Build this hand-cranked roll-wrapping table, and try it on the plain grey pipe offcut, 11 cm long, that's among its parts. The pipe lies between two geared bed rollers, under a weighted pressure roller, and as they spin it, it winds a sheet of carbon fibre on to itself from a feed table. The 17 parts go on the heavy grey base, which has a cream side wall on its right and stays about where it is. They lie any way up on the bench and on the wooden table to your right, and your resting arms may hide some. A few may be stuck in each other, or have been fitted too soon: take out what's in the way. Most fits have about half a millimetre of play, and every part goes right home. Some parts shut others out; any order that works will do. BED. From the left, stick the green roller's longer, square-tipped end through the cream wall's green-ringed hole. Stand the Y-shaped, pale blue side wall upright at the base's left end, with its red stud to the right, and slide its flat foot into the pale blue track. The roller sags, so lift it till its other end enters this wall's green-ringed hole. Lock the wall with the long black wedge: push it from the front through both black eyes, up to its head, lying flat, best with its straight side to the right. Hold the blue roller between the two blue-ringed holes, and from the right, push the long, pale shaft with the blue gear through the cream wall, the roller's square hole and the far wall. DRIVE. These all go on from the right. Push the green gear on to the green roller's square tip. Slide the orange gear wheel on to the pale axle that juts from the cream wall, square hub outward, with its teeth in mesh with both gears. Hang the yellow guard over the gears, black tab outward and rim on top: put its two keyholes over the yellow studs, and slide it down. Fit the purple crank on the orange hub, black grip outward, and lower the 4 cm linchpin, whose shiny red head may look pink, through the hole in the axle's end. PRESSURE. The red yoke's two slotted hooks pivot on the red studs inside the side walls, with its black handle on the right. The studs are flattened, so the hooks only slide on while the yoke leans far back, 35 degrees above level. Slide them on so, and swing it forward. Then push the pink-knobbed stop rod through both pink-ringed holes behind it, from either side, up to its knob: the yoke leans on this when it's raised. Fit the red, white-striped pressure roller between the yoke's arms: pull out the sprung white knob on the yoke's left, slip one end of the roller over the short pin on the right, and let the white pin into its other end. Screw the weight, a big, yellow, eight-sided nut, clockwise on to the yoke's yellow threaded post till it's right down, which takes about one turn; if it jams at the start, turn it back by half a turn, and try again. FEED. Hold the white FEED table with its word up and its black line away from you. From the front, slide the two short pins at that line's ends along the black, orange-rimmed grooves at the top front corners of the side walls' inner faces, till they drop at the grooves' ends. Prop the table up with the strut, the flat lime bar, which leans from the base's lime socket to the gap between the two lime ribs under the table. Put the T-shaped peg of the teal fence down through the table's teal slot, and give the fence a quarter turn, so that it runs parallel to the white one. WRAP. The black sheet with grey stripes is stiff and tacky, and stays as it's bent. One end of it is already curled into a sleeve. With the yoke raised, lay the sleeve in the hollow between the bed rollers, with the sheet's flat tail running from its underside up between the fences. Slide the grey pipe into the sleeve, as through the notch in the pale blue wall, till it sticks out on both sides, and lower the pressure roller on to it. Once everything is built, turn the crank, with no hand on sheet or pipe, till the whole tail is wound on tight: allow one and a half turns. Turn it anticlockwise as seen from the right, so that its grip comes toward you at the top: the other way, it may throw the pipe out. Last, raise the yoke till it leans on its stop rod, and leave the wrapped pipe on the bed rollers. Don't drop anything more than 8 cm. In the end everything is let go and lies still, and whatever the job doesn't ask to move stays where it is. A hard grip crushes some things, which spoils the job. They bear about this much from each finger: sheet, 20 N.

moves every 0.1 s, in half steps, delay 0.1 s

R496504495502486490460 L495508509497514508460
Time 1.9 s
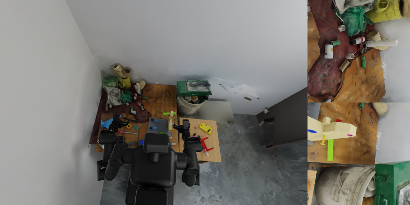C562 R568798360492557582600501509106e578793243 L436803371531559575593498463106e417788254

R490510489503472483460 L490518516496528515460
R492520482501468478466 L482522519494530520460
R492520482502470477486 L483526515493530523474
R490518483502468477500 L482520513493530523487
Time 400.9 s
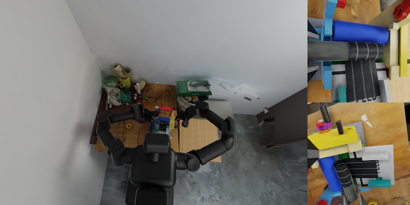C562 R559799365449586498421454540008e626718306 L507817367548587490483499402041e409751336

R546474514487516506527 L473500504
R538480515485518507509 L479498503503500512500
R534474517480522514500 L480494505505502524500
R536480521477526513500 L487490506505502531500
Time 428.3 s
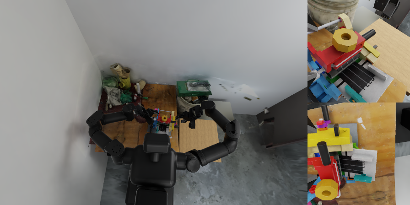C562 R561788359447585495416448516064e627713304 L510790368569571512445563445063e395742326

R476484509511472477500 L453532504499492465500
R473488508511472475500 L452534505501492464500
R466494507512470474500 L451538503499490465500e474520448
R456492509513470476500 L450542501499490465500
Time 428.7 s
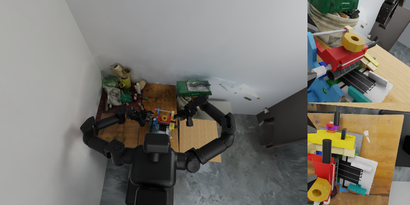C562 R556787361465593493407464494064e619706313 L502794369586549517468576444063e388745315

R442496509511470477500 L452538505501490464500
R436498510512470474500 L452540505499492465500
R436500510511472477500 L470532501498496481500
R444500508509476481500 L490522498
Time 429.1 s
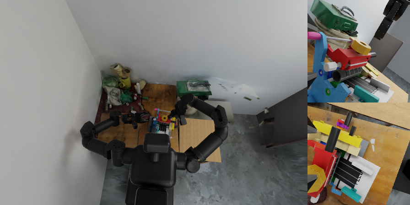C562 R544787363483598495406482472064e608701322 L493800371593528523489582444063e386748310

R456500509507482486500 L503502497
R474498506506490493500
R481500507504492494500
R480500505503492492500
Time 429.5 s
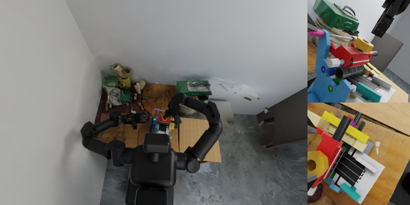C562 R538787364491600497408490463064e599698328 L493800371593528523489582444063e386749310

R478500504505492491500
R482500504504494494500
R484498503502494495500
R486498504503494497500
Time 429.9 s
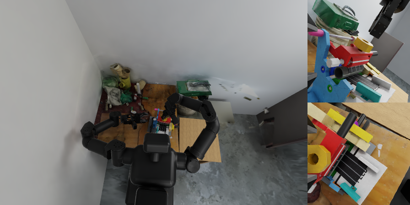C562 R534787364496600499409496458064e594697330 L493800370593528523489582444063e386749310

R488498503503494497500
R490498502503496497500e480488505
R488500503503496497500
R493500503
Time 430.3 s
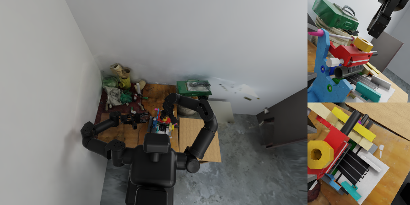C562 R532787365498600500411498455064e591696331 L493800370593528522489582444063e386749310

hold
hold
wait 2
R501514502499500498500
R502526504498502496500
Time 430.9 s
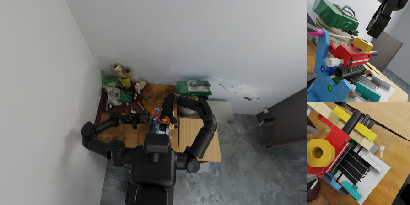C562 R531788365499600501411500454064e589696332 L493800370593528522489582444063e386749310

R500530500
R500524500
R499520498
R499516498
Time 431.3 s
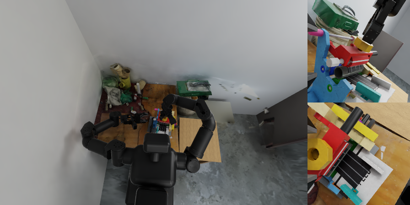C562 R531793366500600500411500455064e588698333 L493800370593528522489582444063e386749310

R499516498
R499516498497500499500
R501514497
R501508497498500501489
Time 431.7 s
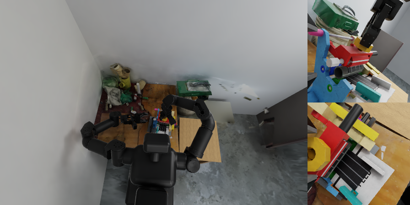C562 R531795366501600500411500455064e587699334 L493800370593528522489582444063e386749310

R501504497500500500489
R499502498500500500492
hold
R502502499500532500500
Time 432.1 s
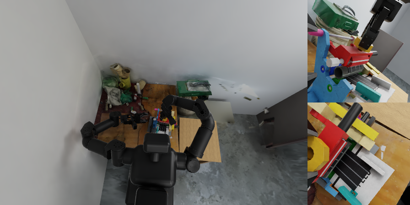C562 R531796366500600500411500455053e588699334 L493800370593528522489582444063e386749310

R502502499500564500500
R505502496499572498500
R505502496499572498500
R505502496500570500500
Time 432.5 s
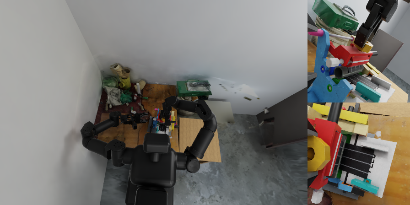C562 R531796366501600500400501505053e592698332 L493800370593528522489582444063e386749310

R502500495500570500500
R502500495500572500500
R500500496500570500500
R500498496500570500500
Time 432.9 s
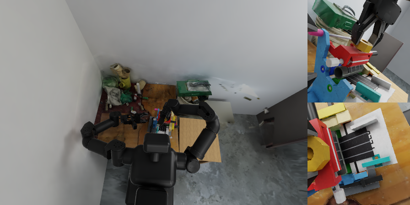C562 R531797366500600499418501557053e595697330 L493800370593528522489582444063e386749310

R498498496500570500500
R497498497500570500500
R494500496500570500500
R494500496500538500500
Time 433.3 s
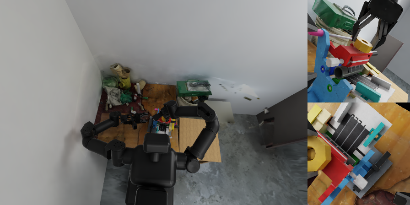C562 R532797366501600499460501592053e594697330 L493800370593528522489582444063e386749310

R494500496500506500500
hold
hold
R497500499498500501510
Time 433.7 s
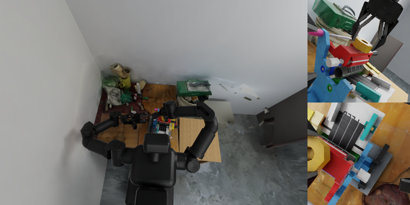C562 R532797366501600499462501593053e593698331 L493800370593528522489582444063e386749310

R497500499499500503510
R497500499499500503507
R497500499
R498500501501454502500
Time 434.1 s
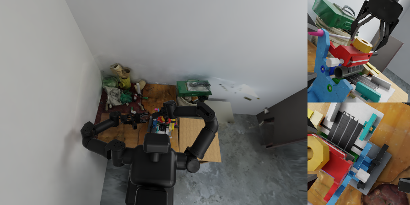C562 R531797366500600499462501593062e594698331 L493800370593528522489582444063e386749310

R500500500501410502500
R513500499500400500500
R511500504500400500500
R510500507502400499500
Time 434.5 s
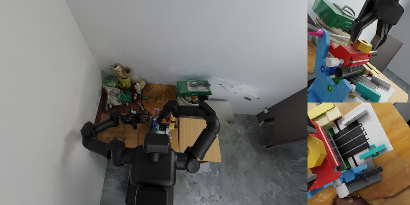C562 R530796365499600499410499543062e595698330 L493800370593528522489582444063e386749310

R508502503502400499500
R503504503500400500500
R500502504501400502500
R498500505500444500490
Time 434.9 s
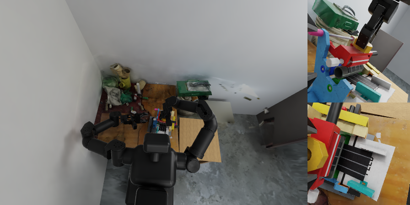C562 R531797365499600500406499467062e591700333 L493800370593528522489582444063e386749310

R497498503498488501490
R500500500498500501493
hold
R502500499500536500500
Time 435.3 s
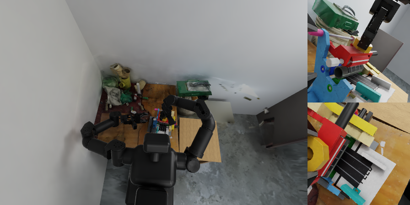C562 R531797366499600499408499462053e590700333 L493800370593528522489582444063e386749310

R502502499499572498500
R505502497499582498500
R503502497500582500500
R503500497500582500500
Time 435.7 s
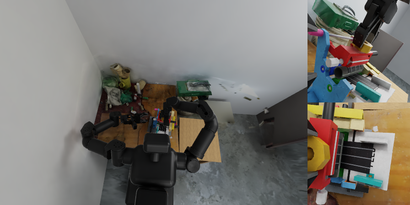C562 R531797366499600499402499520054e594699331 L493800370593528522489582444063e386749310

R500500496497580499500
R500500496499580498500
R498500496500580500500
R498498496500580500500
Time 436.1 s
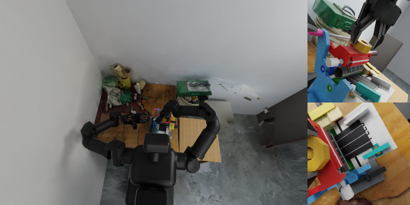C562 R531797366499600499433500574053e596699330 L493800370593528522489582444063e386749310

R497498497500580500500
R495498498500544500509
R493498499500508500509
R498500501500454500507
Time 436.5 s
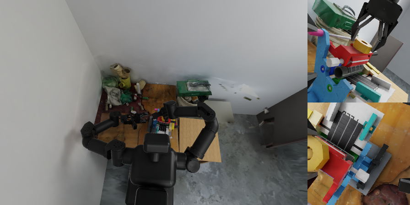C562 R531797366499600499462501593061e595699331 L493800370593528522489582444063e386749310

R498500501501410502500
R512500501502400499500
R512500503502400499500
R510500507502400499500
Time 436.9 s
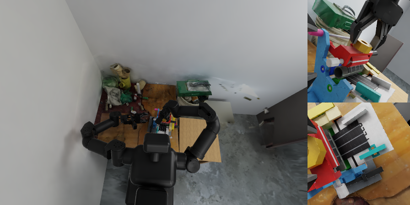C562 R530797365499600499409499542063e595699330 L493800370593528522489582444063e386749310

R507502506500402500500
R503502503500400500500
R500500504501398502500
R497500503501442502500
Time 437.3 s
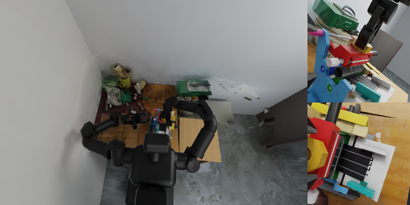C562 R532797365499600499406499467063e592701333 L493800370593528522489582444063e386749310

R497500503500490500500
hold
hold
R500500500500500500490
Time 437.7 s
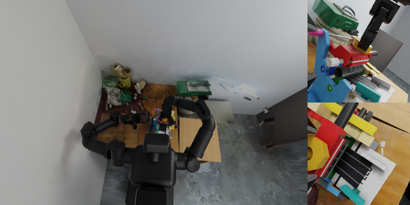C562 R531797365499600499407499462063e590702334 L493800370593528522489582444063e386749310

R500500500500500500490
R500500500500500500493
hold
R500502500500536500500
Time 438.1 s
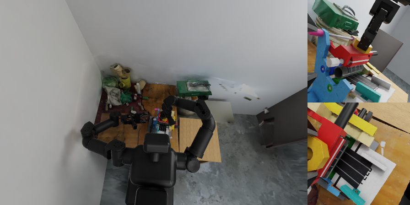C562 R531797366499600499407499462055e591701333 L493800370593528522489582444063e386749310

R500502500497572499500
R504502498497582499500
R504502498500582500500
R503500497500582500500
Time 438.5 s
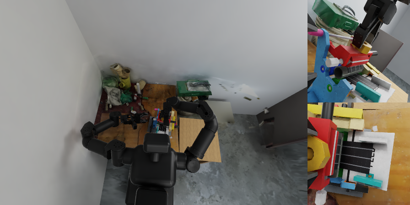C562 R531798366499600499402499520055e594700331 L493800370593528522489582444063e386749310

R500500496499580498500
R500500496499580498500
R498500496500580500500
R498500496500580500500
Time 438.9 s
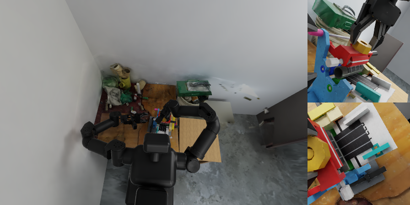C562 R531798366499600499433500574055e596700330 L493800370593528522489582444063e386749310

R497500497499580498500
R495498498500544500508
R493498499501508502508
R499498498501454502506
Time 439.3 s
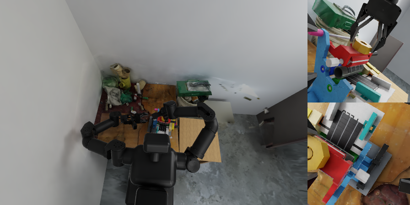C562 R531798366499600499462501593061e595701331 L493800370593528522489582444063e386749310

R500500500500410500500
R513500499501400497500
R511500504502400499500
R509500505500400500500
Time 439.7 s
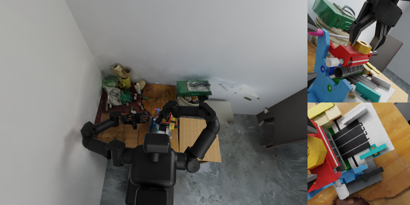C562 R530798365499600499410499543063e595700331 L493800370593528522489582444063e386749310

R506500504500400500500
R503502503501400502500
R500500504501398502500
R498498505500442500490
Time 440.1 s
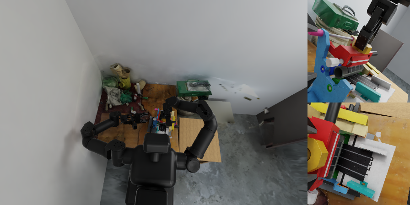C562 R532798365499600499406499467063e592702333 L493800370593528522489582444063e386749310

R495498503500488500490
R500500500500500500493
hold
R500500500500534500500
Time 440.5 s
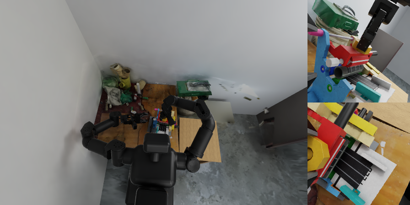C562 R531798366499600499408499462055e591702334 L493800370593528522489582444063e386749310

R500502500500566500500
R504502498500574500500
R503500497499574498500
R503500497499574498500
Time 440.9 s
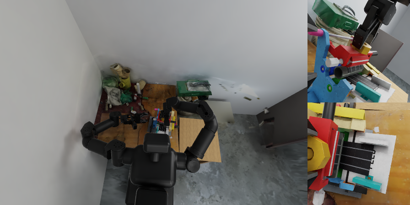C562 R531798366499600499401500514055e595701332 L493800370593528522489582444063e386749310

R501500497500572500500
R501500497500572500500
R501500497500574500500
R499500498500542500500
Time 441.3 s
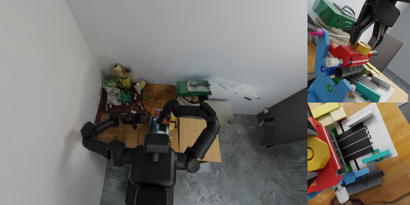C562 R531798366499600499424500565055e597700330 L493800370593528522489582444063e386749310

R498498496500508500500e496492500
Re496492500
hold
hold
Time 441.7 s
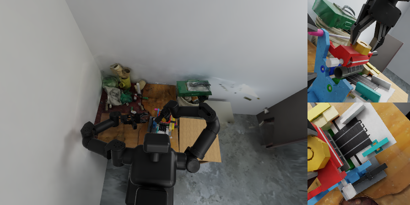C562 R531798366499600499427500568055e596699330 L493800370593528522489582444063e386749310

hold
R500498500500500500510
R498498501500500500510
R498498501500500500507
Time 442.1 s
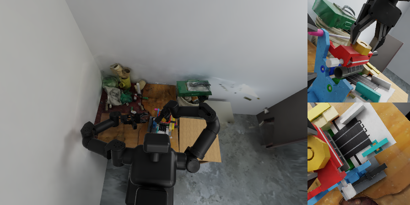C562 R531798365499600499427500568063e596699330 L493800370593528522489582444063e386749310

hold
R504470500
R507440501499502503500
R534452502498508510500
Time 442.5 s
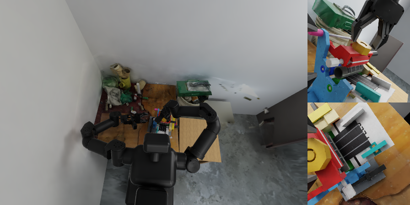C562 R532792365499600498427501568064e600698327 L493800370593528522489582444063e386749310

R561480498496514515500
R570496494494516516500
R567498493494516516500
R570502494492516517500
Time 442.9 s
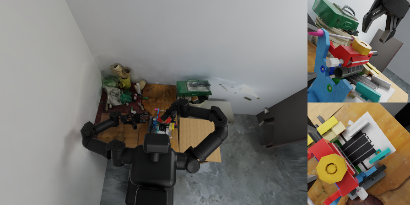C562 R544789364487599495434495575064e612699318 L493800370593528522489582444063e386749310

R574504494492518517500
R547502498495512509500
R545508497494514511500
R557512494493518519500
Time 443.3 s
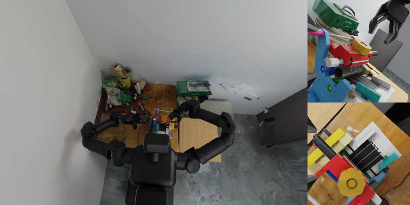C562 R554790363477597492441492581064e622705308 L493800370593528522489582444063e386749310

R559516495492518517500
R548526493491518519473
R548536493489524525473
R547552492488528526483
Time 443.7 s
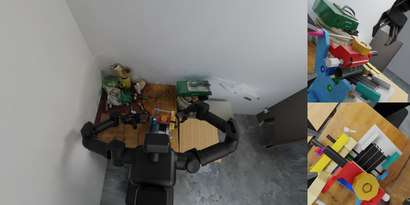C562 R565794362461591491455489589041e629711300 L493800370593528522489582444063e386749310

R539558493488526526500
R530562493485526525500
R525568493485526525500
R520570491488524526500
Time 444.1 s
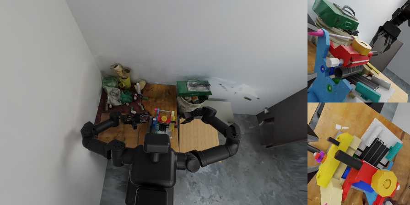C562 R570804362442581493474490596039e631720297 L493800370593528522489582444063e386749310

R522572490487526524500
R522572490485526525500
R520572491485524525500
R520574491487524524500
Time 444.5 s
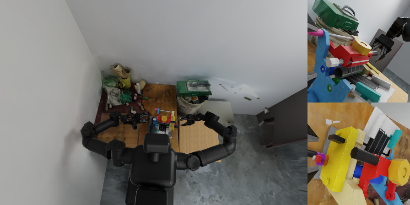C562 R573817361426568499493495600039e630729299 L493800370593528522489582444063e386749310

R518574492487524524500
R517570490486522522500
R515562489488518517500
R513550490491514513500
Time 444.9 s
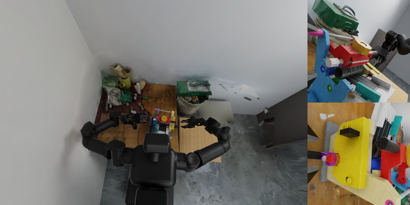C562 R576829361416554507510503599039e627739302 L493800370593528522489582444063e386749310

R507530490494508507500
R506526493496506506500
R504522498497508508500
R506526493494508507500
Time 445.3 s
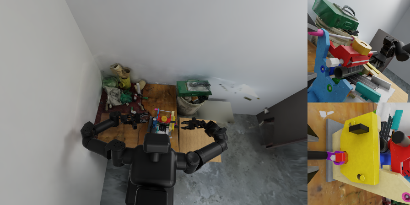C562 R577834361414549511516506599039e625746302 L493800370593528522489582444063e386749310

R504520494496506506500
R503518497498504505500
R503516497495504504500
R503516497495504504500
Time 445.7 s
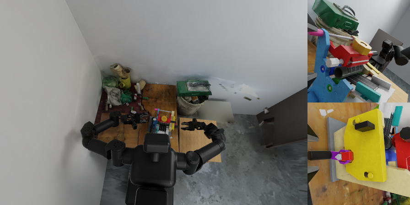C562 R578837360412546513519509598039e623751302 L493800370593528522489582444063e386749310

R503516497498504505500
R502514495
R502510495
hold
